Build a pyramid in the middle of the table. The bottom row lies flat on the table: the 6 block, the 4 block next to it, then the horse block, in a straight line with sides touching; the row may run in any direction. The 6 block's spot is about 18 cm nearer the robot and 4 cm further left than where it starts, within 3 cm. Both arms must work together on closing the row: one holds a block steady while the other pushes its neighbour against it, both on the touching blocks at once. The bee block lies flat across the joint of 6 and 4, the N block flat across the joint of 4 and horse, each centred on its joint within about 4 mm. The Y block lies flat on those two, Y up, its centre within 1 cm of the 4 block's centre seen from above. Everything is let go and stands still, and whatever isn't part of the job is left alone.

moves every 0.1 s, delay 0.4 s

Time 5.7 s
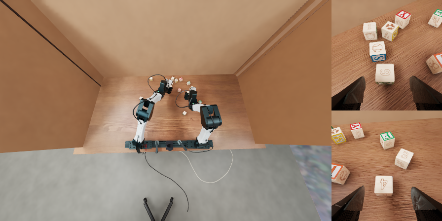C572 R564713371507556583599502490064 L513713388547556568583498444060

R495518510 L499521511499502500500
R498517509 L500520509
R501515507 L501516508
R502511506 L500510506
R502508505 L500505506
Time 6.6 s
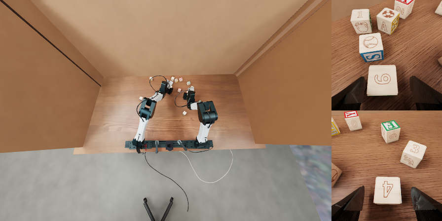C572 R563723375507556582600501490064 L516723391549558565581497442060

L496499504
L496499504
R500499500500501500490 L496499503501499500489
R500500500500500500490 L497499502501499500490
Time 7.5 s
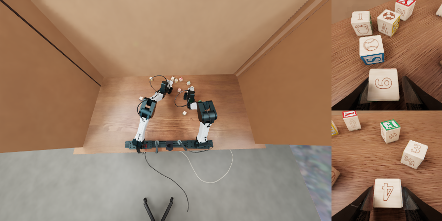C572 R563723376508556582599502490041 L516723392549557566581498442040

R499500500500500500475 L499501500500499500476
R500500500500500500485 L499501500500500500487
R501500500500500500485 L499501500500500500488
R500500500500500500485 L499501500500500500488
R498480502504500501490 L498477502503500498490
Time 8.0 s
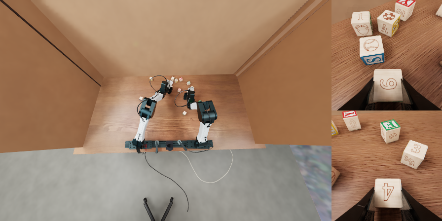C572 R563723376508556582599502490031 L516723392549557566581498442029

R498460504508499501490 L497453504507501497490
R490460496508492501490 L492453494507507497490
R482462487507485500490 L488454484506513498490
R475479478503478499490 L489461475506520499490
R470493474500474497490 L494471469505525500490
R467496474500472497490 L499479464504529501490
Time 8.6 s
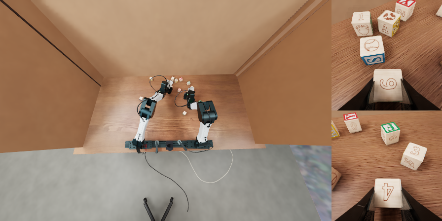C572 R563718377507553585599503490031 L515721392550556566581498441029

R466493474501471497490 L502481461504531501490
R465491474502470498490 L502477462506531500490
R465491473502469498490 L501473463508531499490
R461491471502469498490 L502464469511531498490
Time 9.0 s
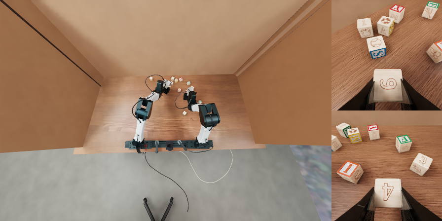C572 R556715371491552585600502509031 L510717385560556557570497429029

R459491470502469498490 L503458473514531498490
R460491469502469498490 L502463473513531497490
R461492468503468498490 L502467474513531496490
R461487472505468499490 L501475473513531496490
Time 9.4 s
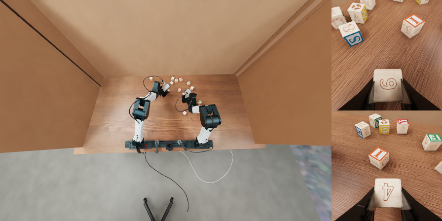C572 R547715365470552580594501535031 L508718375571559538549496413029

R462481476507468499490 L500484472511531495490
R462482476506469499490 L500486472511531495490
R462480477507469500490 L500488474512530494490
R463484476507469500490 L499491474513530494490
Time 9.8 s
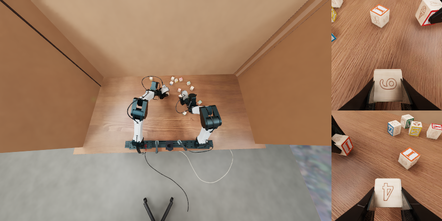C572 R538715360451553569581499558031 L506717366578560517525495403029

R465490474506469501490 L499491475513529493490
R467494475505469501490 L501492477513528493490
R469498477504471501490 L502495480513525494490
R476500482504478501490 L504495488512518494490
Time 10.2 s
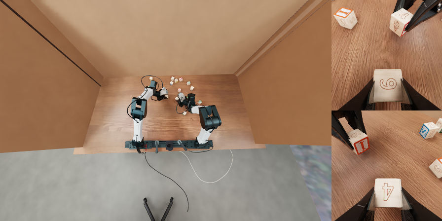C572 R528716353436555553563499578031 L504716356580560495497495400029

R482504487502485502490 L507501493508513494490
R487506492500491502490 L508505495503509495490
R489508494498493502490 L509509495500506496490
R491508495497495502490 L509508494499505497490
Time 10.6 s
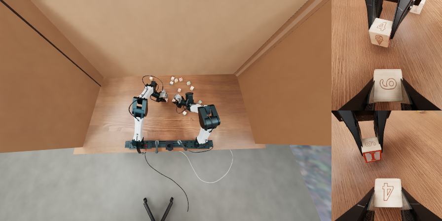C572 R520716348425555537542497591031 L503716349578559479474500403029

R492505495498495502490 L510502495500504497490
R493502494498495502490 L510500496500504496490
R494499494499496502490 L509501497499503496490
R494498494499496502490 L509503497498502497490
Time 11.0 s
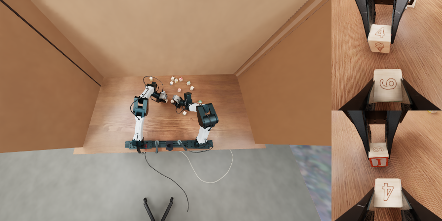C572 R518719348424555533538497592031 L503721349577559475468501405029

R494498493499496502490 L509502496498502497490
R494498494500496502490 L509498497500502496490
R495498495500496502490 L508499498500502497490
R497499496 L507499497500502497490
